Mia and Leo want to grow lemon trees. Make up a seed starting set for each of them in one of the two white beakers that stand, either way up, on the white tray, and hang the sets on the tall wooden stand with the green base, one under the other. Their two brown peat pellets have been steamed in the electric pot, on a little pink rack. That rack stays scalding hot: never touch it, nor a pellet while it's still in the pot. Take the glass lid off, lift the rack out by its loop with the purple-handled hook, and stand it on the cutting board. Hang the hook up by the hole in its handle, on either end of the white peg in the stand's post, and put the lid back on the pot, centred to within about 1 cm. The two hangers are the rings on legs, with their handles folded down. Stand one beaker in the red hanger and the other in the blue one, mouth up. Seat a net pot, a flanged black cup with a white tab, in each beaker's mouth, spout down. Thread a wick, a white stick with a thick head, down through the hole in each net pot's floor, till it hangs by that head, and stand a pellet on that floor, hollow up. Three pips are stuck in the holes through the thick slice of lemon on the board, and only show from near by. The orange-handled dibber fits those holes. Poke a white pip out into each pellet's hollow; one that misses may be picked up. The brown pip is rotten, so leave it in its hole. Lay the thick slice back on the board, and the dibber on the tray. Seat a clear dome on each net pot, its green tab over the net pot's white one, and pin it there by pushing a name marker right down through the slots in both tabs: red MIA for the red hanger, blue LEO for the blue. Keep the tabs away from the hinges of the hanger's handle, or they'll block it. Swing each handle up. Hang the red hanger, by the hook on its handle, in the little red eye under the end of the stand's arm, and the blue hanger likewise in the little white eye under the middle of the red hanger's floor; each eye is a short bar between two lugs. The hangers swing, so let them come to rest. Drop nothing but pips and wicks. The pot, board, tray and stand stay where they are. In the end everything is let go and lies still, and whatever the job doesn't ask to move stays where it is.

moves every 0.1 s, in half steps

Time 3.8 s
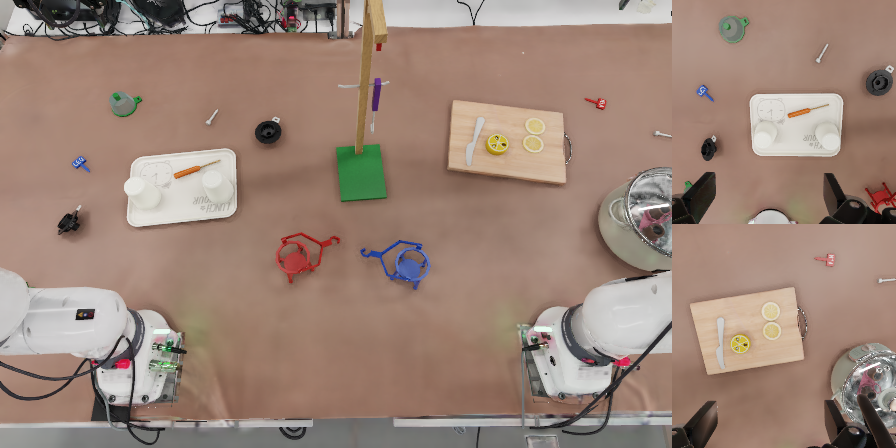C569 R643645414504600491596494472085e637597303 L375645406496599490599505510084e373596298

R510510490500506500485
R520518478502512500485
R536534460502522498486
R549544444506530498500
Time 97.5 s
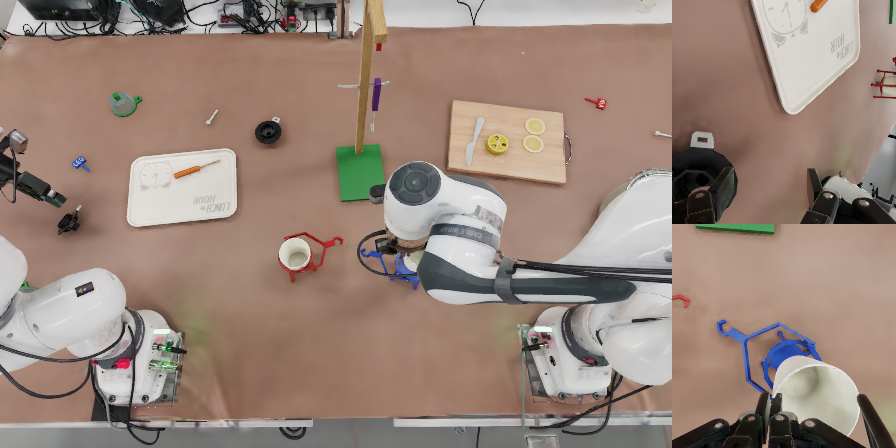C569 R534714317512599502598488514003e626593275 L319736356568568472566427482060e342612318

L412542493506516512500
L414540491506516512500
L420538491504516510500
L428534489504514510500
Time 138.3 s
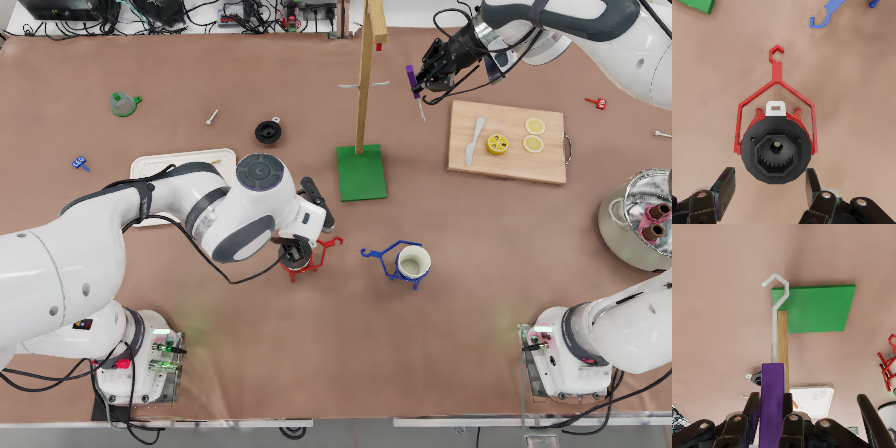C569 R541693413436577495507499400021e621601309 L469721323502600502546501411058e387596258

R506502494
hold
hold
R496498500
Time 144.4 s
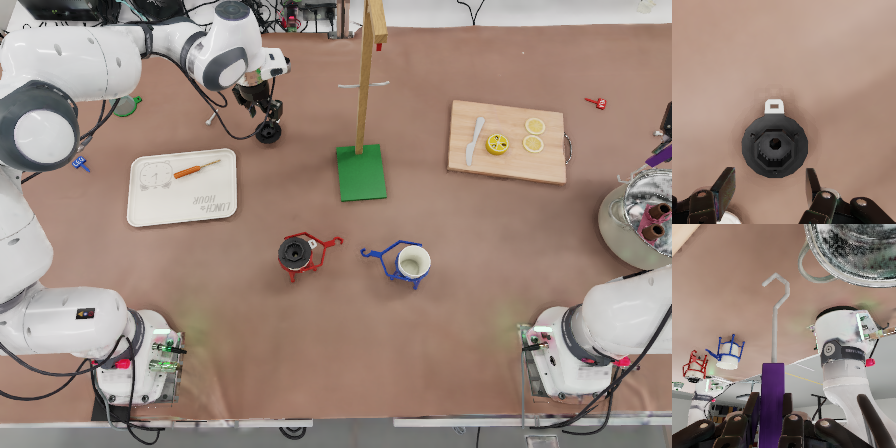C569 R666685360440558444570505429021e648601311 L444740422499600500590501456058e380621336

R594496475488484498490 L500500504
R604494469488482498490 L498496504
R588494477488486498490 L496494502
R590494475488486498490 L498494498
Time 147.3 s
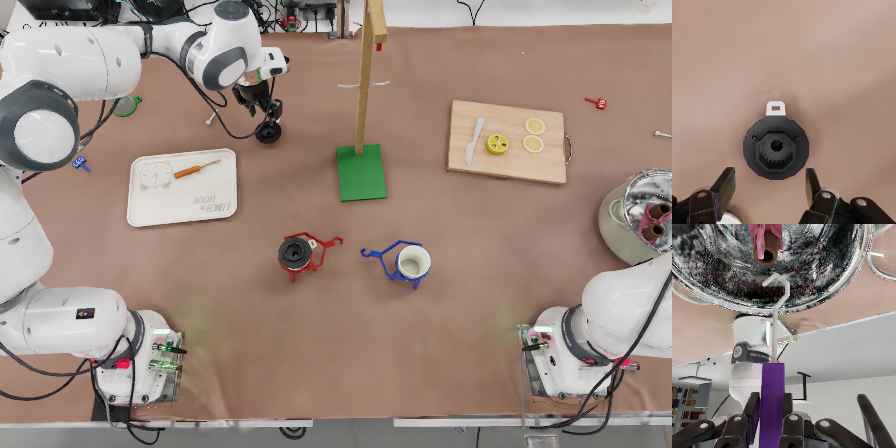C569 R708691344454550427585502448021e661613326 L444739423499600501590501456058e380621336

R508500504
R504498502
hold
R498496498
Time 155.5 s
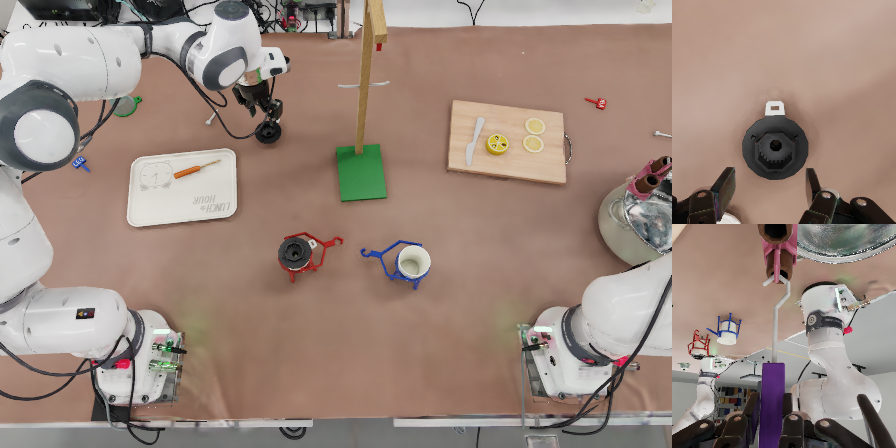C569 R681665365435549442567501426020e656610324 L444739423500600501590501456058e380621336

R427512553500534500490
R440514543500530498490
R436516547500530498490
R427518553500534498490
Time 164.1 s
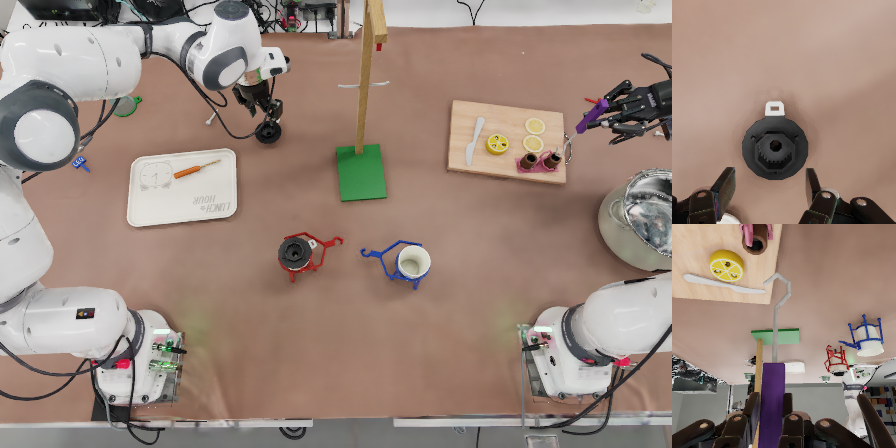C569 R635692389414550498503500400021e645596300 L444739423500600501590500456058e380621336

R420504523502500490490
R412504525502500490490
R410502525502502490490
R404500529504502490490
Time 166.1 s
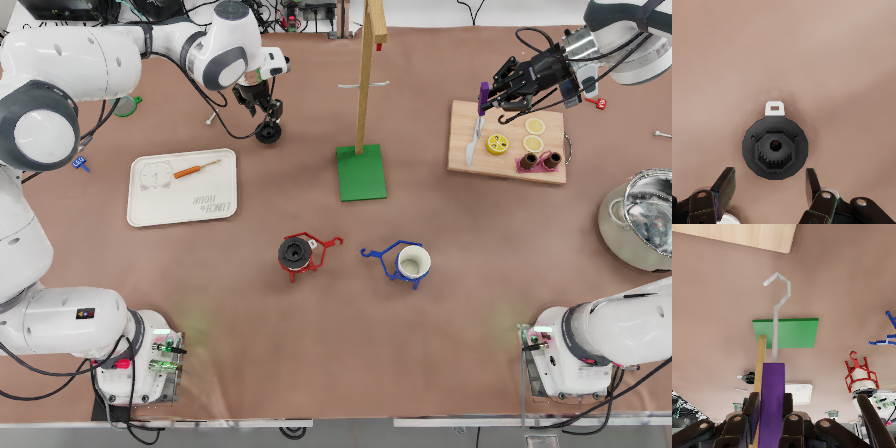C569 R577691400428569495508500400021e635595295 L444739423500600501590501456058e380621336

R414512547
R408514549502502494490
R406516551500502494490
R395516553500502492490
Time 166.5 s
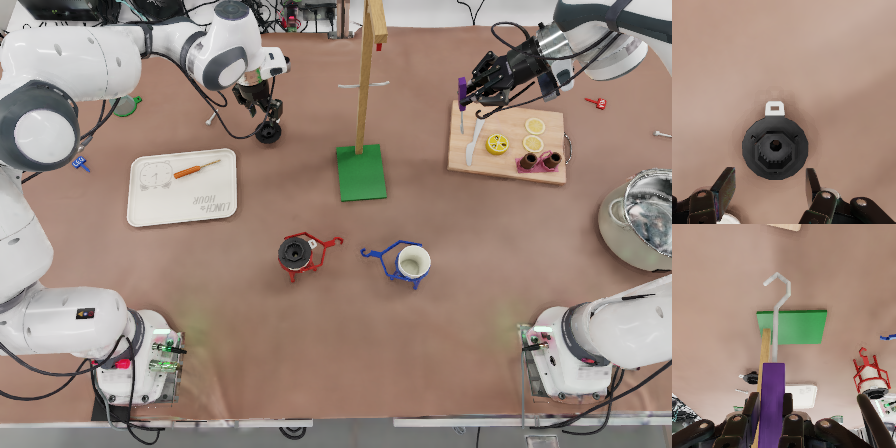C569 R566691403430571495508501400021e631595297 L444739423500600501590501456058e380621336

R410516547500502494490
R408518547500500492490
R408520547500500492490
R414520547502500490490
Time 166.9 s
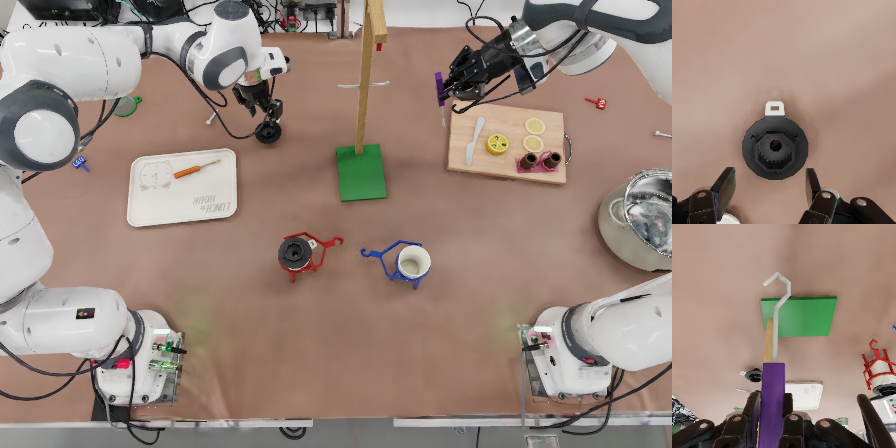C569 R554690406432573495508501400021e627597301 L444739423500600501590501456058e380621336

R416522543502498490490
R422524539502498492490
R436524535500500494490
R446526531
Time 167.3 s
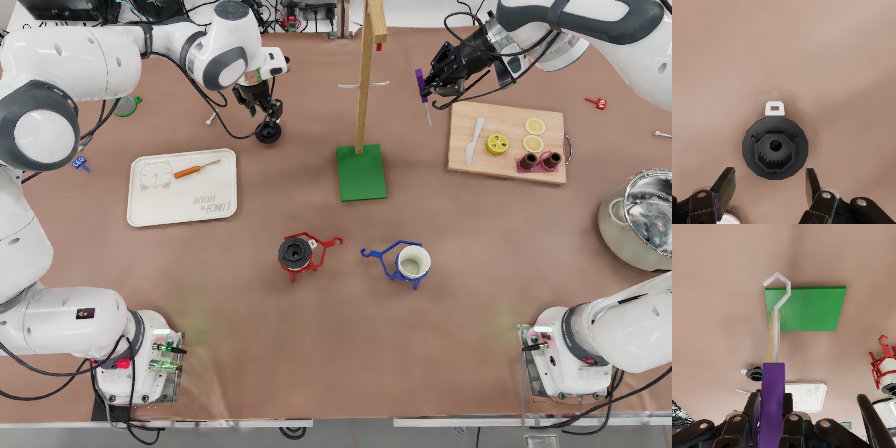C569 R544690408434575495508501400021e624598305 L444739423500600501590501456058e380621336

R452528528
R456528524
R462526522
R462526520
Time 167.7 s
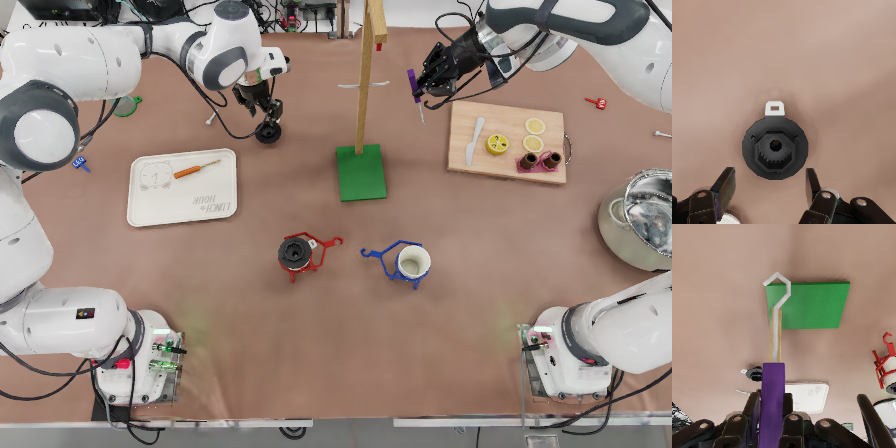C569 R541692409435575495508500400021e622599307 L444739423500600501590501456058e380621336

R464526520
R466526520
R464526520
R462526520
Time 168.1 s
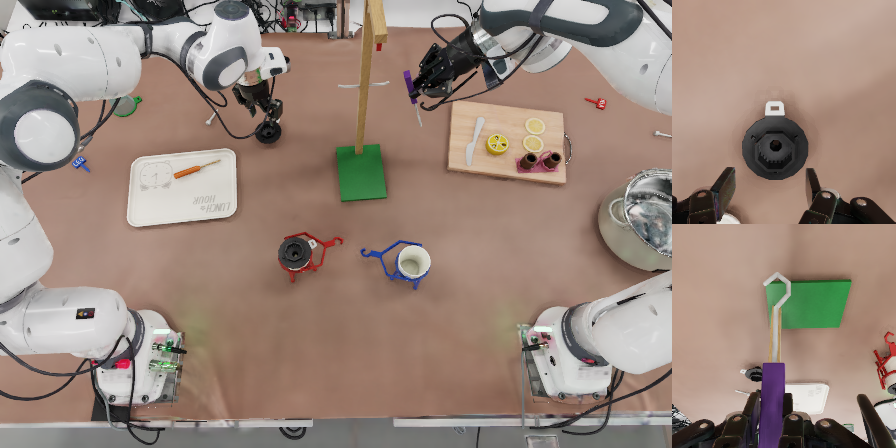C569 R539692409435576495509500400021e621600307 L444739423500600501590501456058e380621336

R466524520
R470522520
R474520520
R476520520
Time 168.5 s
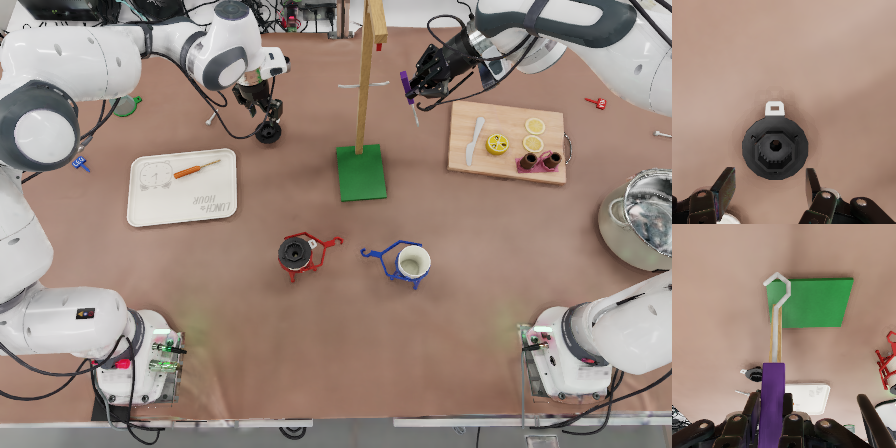C569 R537693409435576495508501400021e620600308 L444739423500600501590501456058e380621336

R480518518
R484514514
R492506508
R498500504
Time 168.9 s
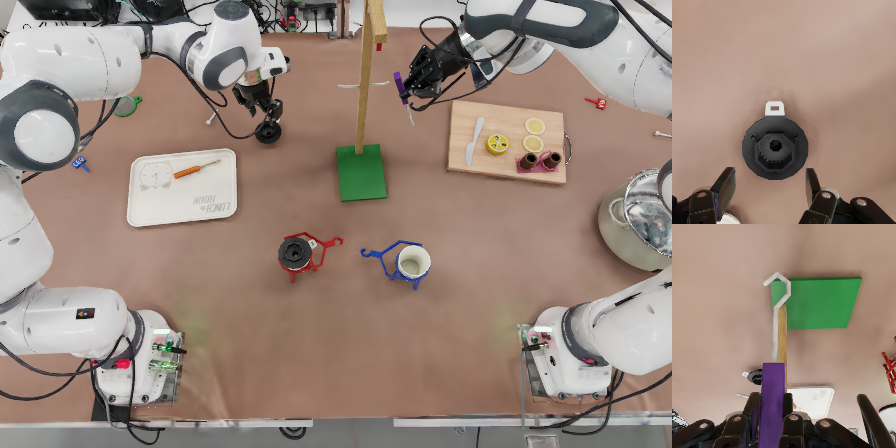C569 R534696412436577495508501400021e618602311 L444739423500600501590501456058e380621336

R502494500
R504492496
R504494496
R504494494
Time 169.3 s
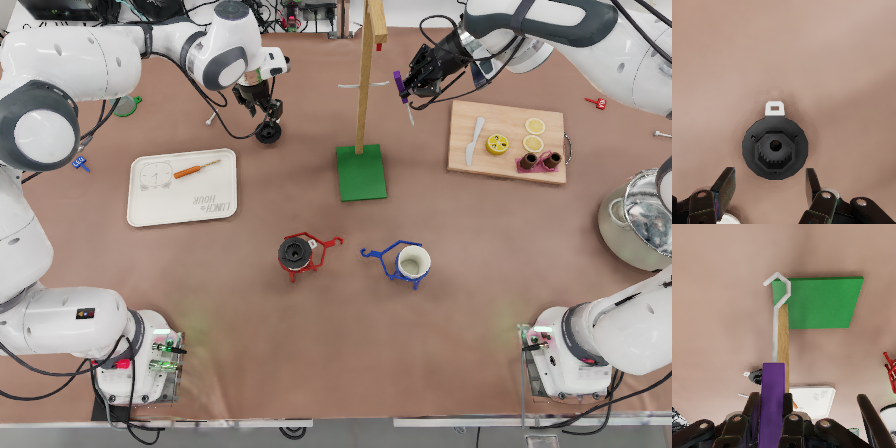C569 R534696412436576495508501400021e618602311 L444739423500600501590501456058e380621336

R504496494
R502494494
R502496492
R502496492
R502496492
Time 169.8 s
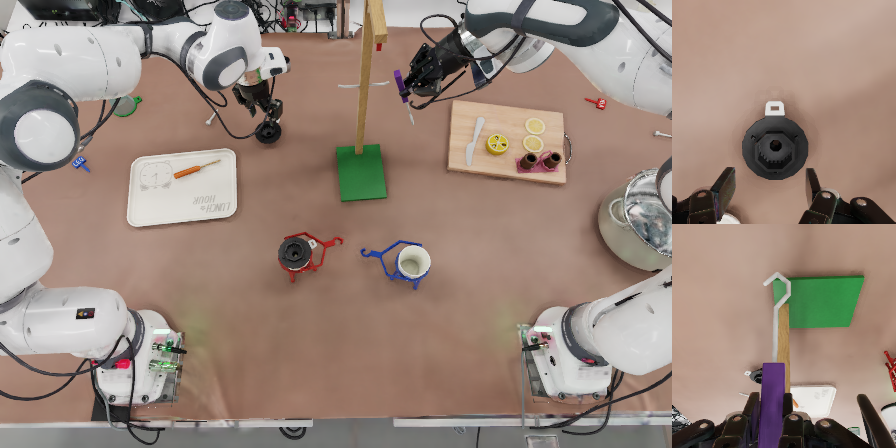C569 R535696412435576496508501400021e618602311 L444739423500600501590501456058e380621336

R502498492
R502500492
R502502492
R502502494
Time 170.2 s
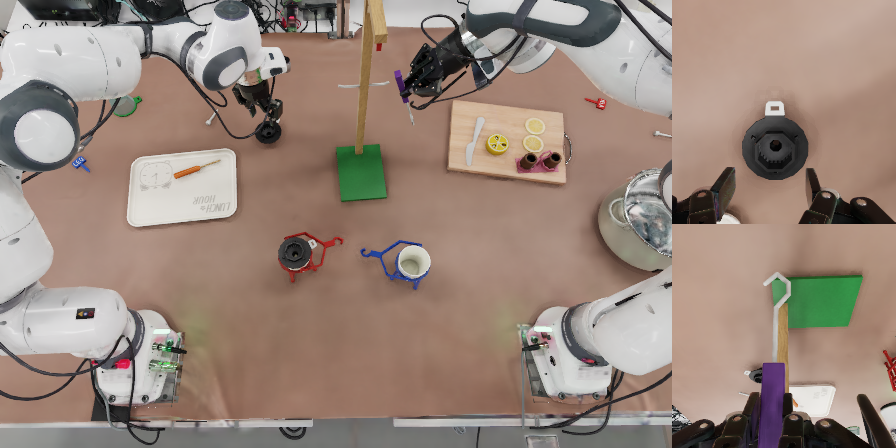C569 R535695412435576496508501400021e618602311 L444739423500600501590501456058e380621336

R500500496
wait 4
R498502500500498498490
R494504498
R492504498
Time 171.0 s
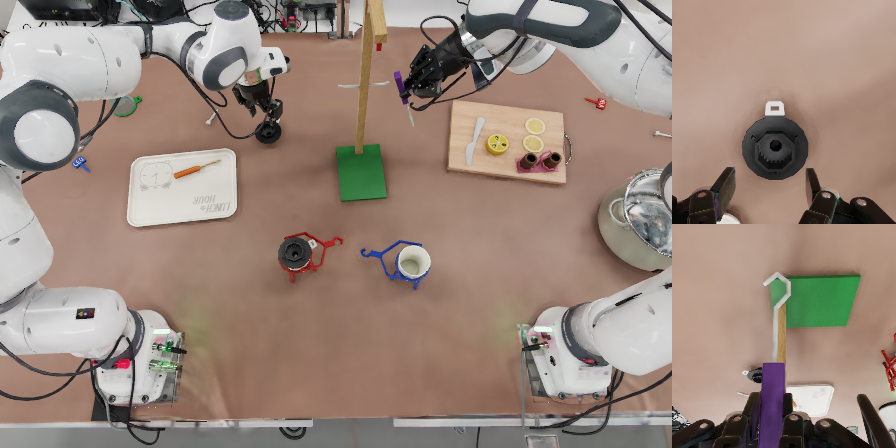C569 R534695411435576495508500400021e618602310 L444739423500600501590501456058e380621336

R490506500
R494506502
R496506504
R498506506
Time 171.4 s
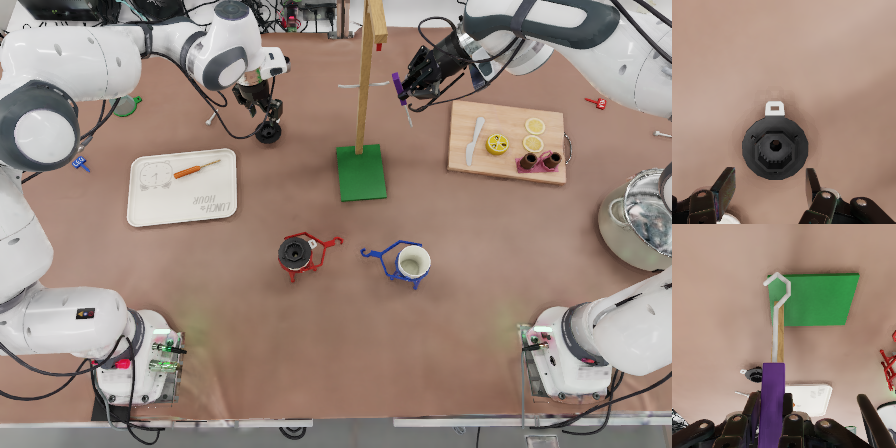C569 R533695410435576495509500400021e618602310 L444739423500600501590501456058e380621336

R500506506
R496506506
R494508506
R490508506
R488510506
R486510506
R486512508
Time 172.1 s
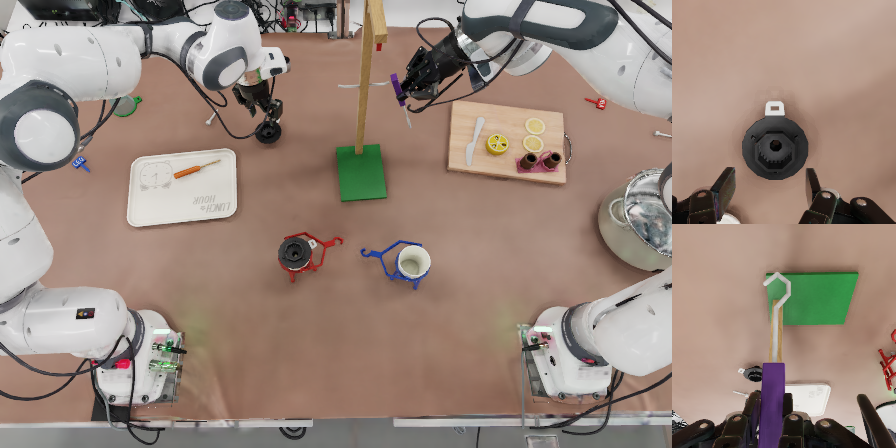C569 R532695409435576494510500400021e618602310 L444739423500600501590501456058e380621336

R486512510
R486512512
R488512512
R488510514
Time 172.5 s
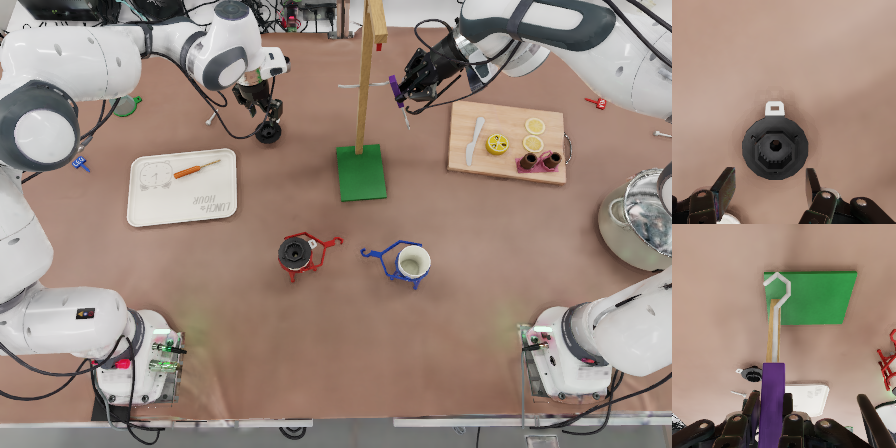C569 R532696409436576494510500401021e618602310 L444739423500600501590501456058e380621336

R490510516
R490508516
R490508516
R490508516
R492508514
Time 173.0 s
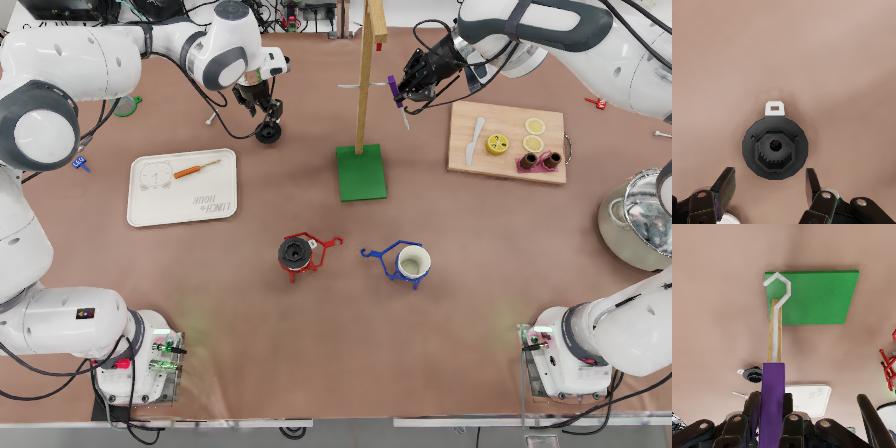C569 R531696409436576494509500400021e617602310 L444739423500600501590501456058e380621336

R494506512
R494504508
R496502504
hold
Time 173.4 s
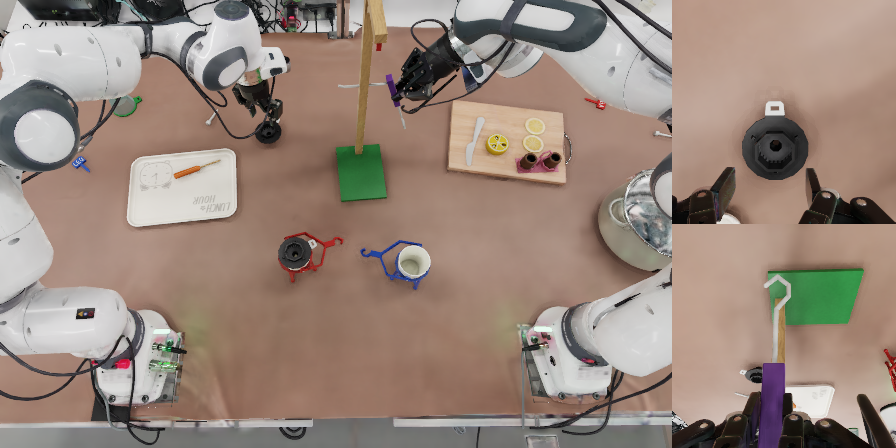C569 R530697411436577495508500400021e616603312 L444739423500600501590501456058e380621336

R504498502
R508498500
R508496500
R508498498
R508498498
R508498498
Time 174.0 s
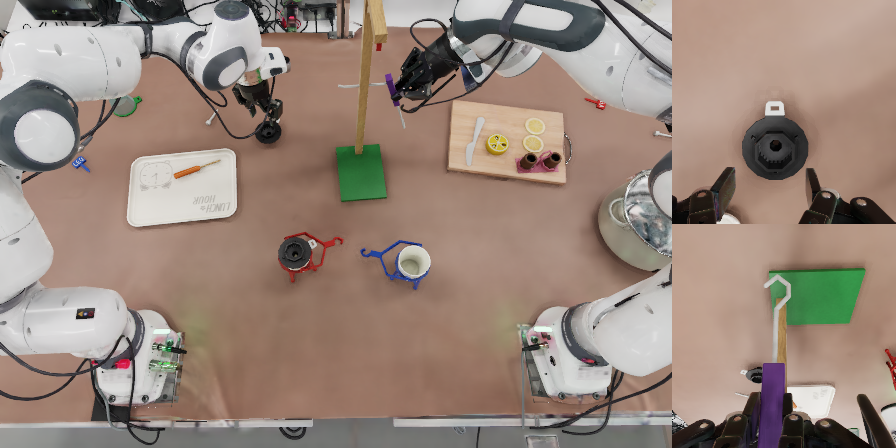C569 R530697411436577495508501400021e616603312 L444739423500600501590501456058e380621336

R506498496
R504498496
R502498494
R502496494
R502496494
R496500494
R490502494
R484504494500498504490
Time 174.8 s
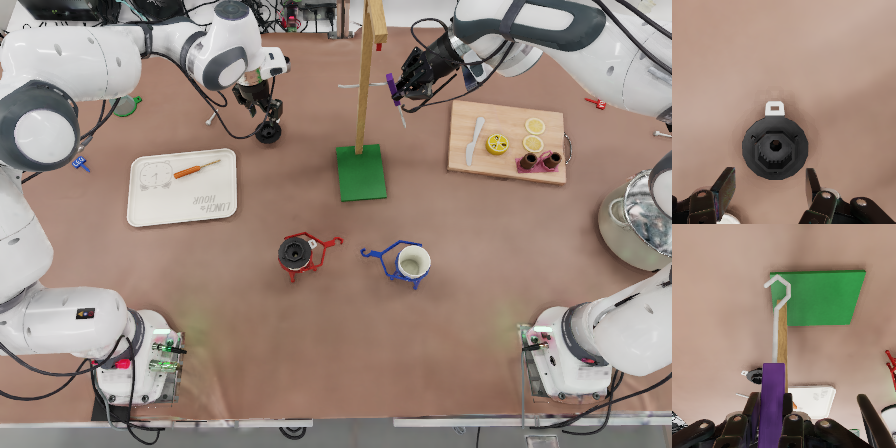C569 R530697411436577495508501400021e616603312 L444739423500600501590501456058e380621336

R478506494500498510490
R474508494500500518490
R470510496500500526490
R470512498500498528490
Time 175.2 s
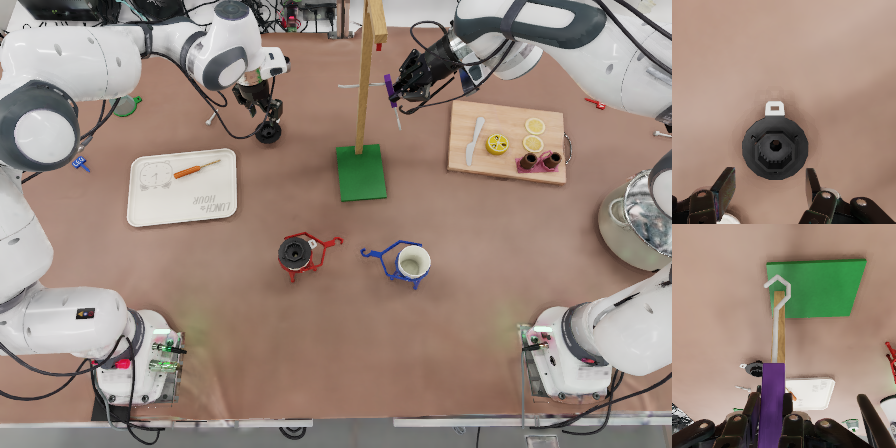C569 R528698410431573495508500400021e616603312 L444739423500600501590501456058e380621336

R466510498500498530490
R464510498500498528490
R464508498500498528490
R472506498500496522490
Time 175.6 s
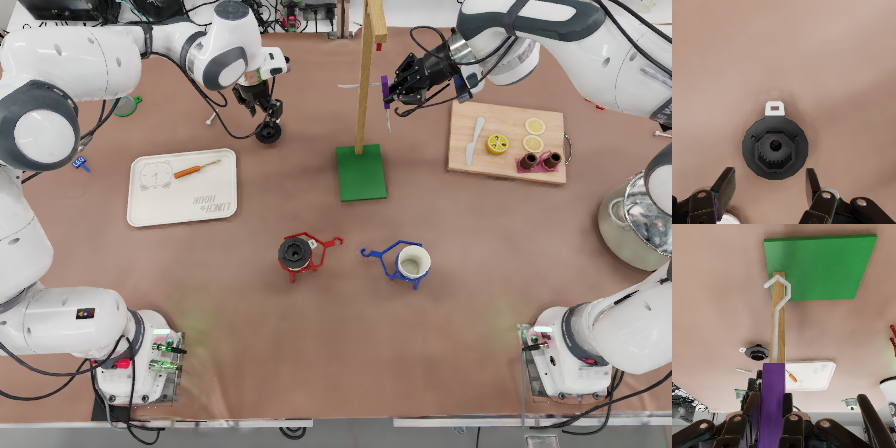C569 R525699410424565495507500400021e616604314 L444739423500600501590501456058e380621336

R474506498500496522490
R472504500500498524490
R476502500500498520490
R480504500502498514490
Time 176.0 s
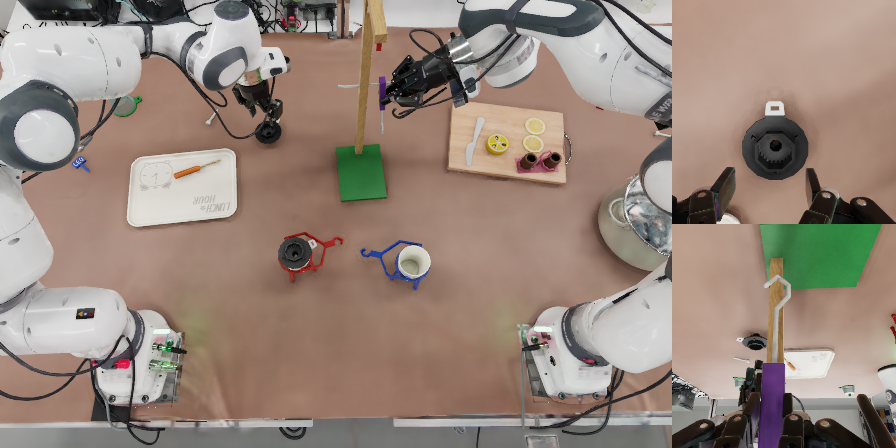C569 R523699410420559494508500400021e616605316 L444739423500600501590501456058e380621336

R486502502502498510490
R486506502502498514490
R484510502502498518490
R484510502502498516490
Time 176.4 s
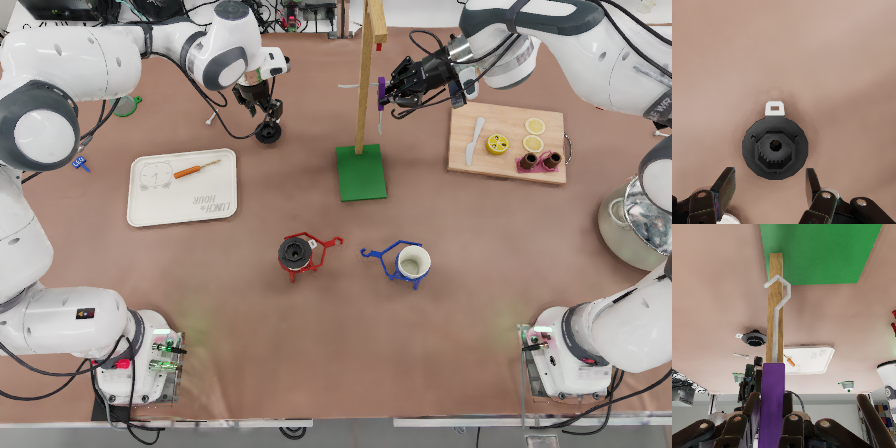C569 R522699409418557493508500400021e616605316 L444739423500600501590501456058e380621336

R488510502502498512490
R490508502502500510490
R490506502502500508490
R490506502502500508490
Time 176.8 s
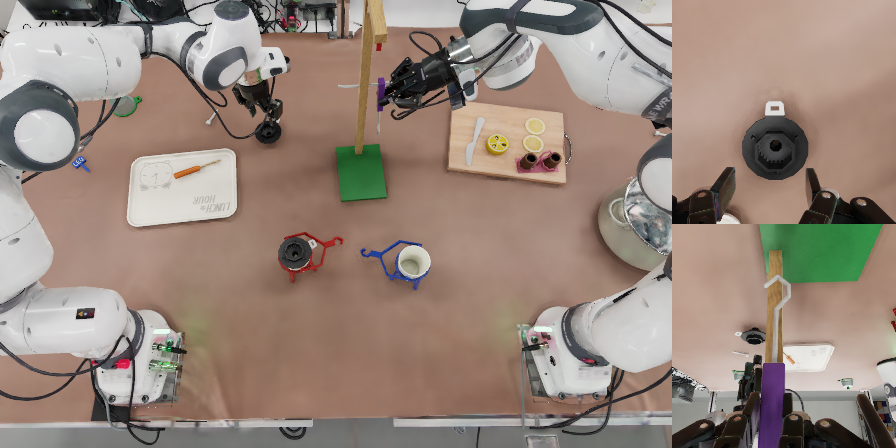C569 R521699409417556493508500400021e616606317 L444739423500600501590501456058e380621336

R490506502502500508490
R492508502502500506490
R496506502
R498504502
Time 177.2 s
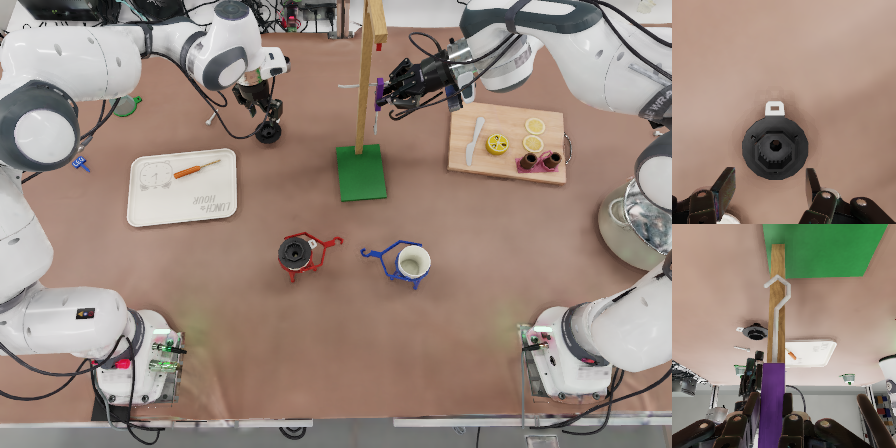C569 R520700410416553494508501400021e616606317 L444739423500600501590501456058e380621336

hold
hold
hold
R500502500500498500525
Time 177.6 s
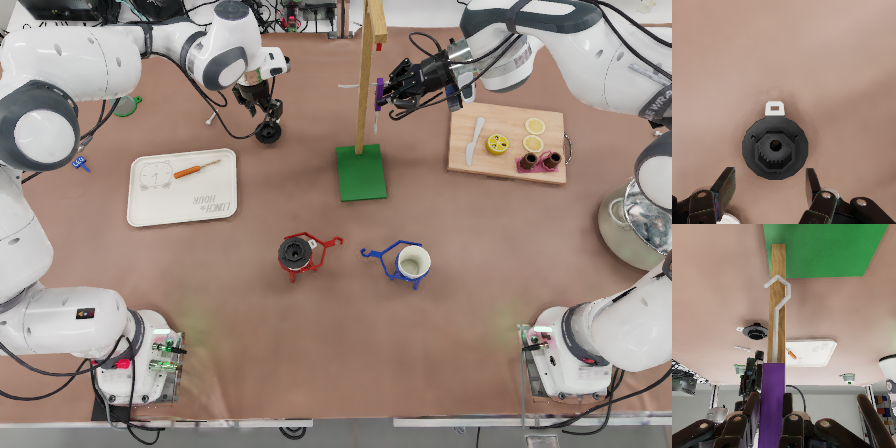C569 R520700410415553494508501400021e616606317 L444739423500600501590501456058e380621336

R500502500500498500525
R500502500500498500525
R500502500500500500517
R500498504500500500506
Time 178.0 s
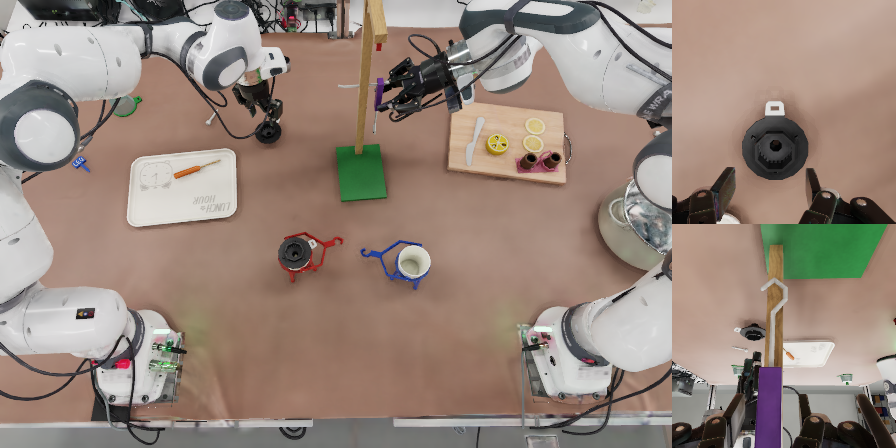C569 R520701409415553493509501400045e615606318 L444739423500600501590501456058e380621336

R500494504
R500494504
R500494504
R500496502
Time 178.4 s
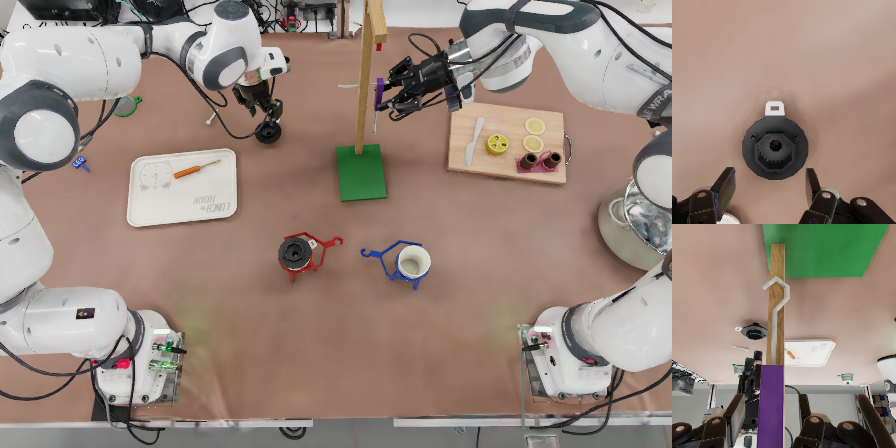C569 R520700410415553493509502400045e616606318 L444739423500600501590501456058e380621336

hold
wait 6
R514500500 L500516500
R526500502 L500532500
R542500502 L500548500
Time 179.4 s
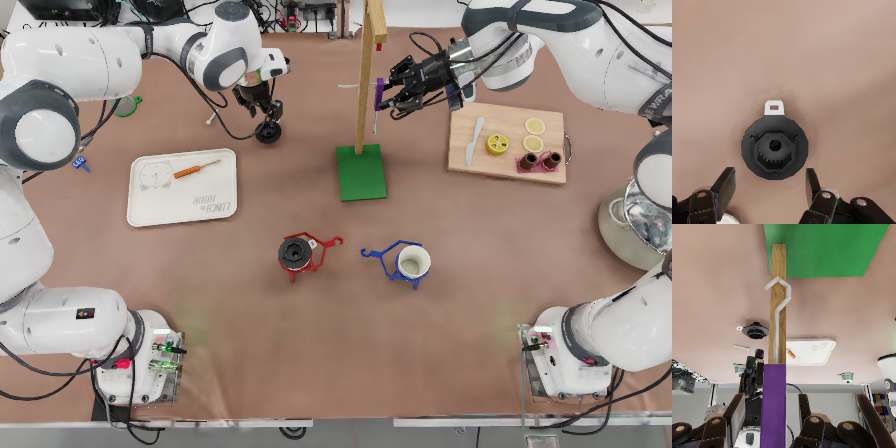C569 R521700411415552493508501400045e616606318 L444741422499600500590500456058e380622337

R556502501 L500558502
R562502497 L500556506
R560504493 L502546508
R552502486 L504532508
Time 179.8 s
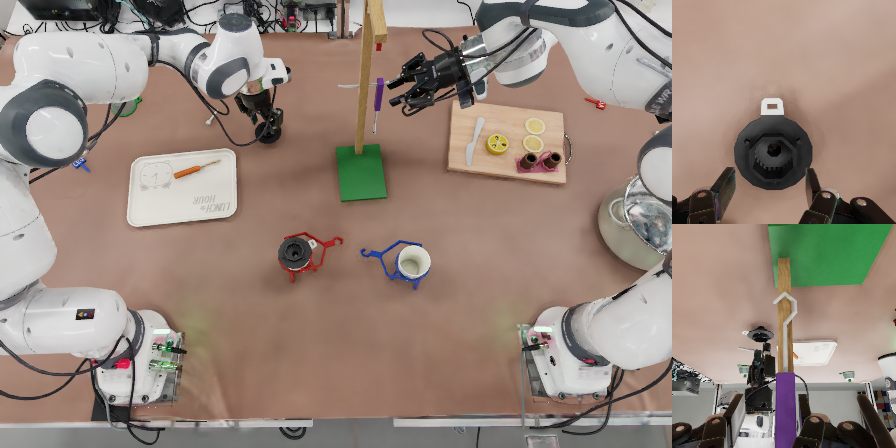C569 R528701413415552494507500400045e618606319 L443748422499600498589500455058e380625339

R544500482 L504524510
R538496480 L504520510506496500500
R534496478 L504520510506496500500
R532494478 L502518510504496500500
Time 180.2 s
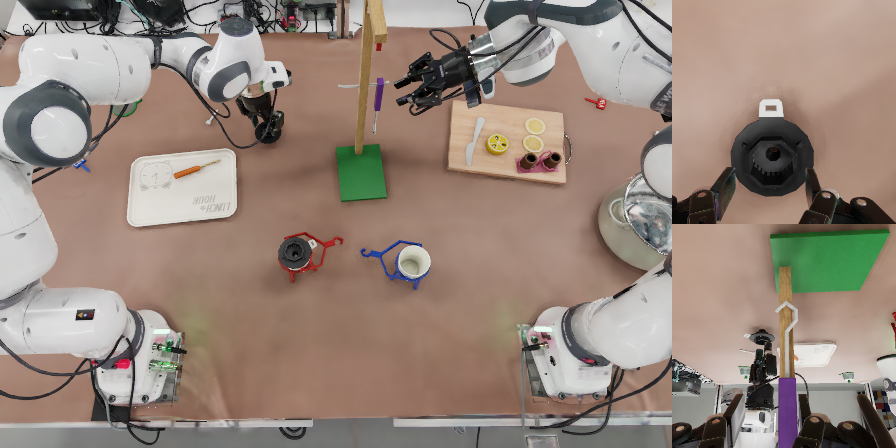C569 R532701414415552494507500400045e619606319 L443750421499600498589500455058e381626340

R526496478 L502522510
R520496478 L502524510504496498500
R516496478 L504526512506496498500
R514498478 L504522512506496498500
